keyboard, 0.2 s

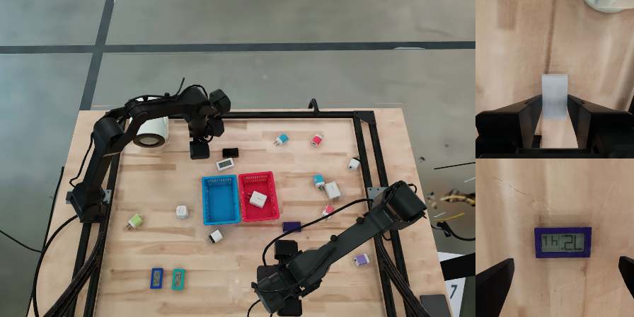R 117 965 71, -10 99 1, 1 -1 100, 79. L -149 994 520, -11 99 -2, -13 1 99, 30. Camera 1031, -1 91 42, 100 1 0

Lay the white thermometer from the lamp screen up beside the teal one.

L> a1 r10 x10
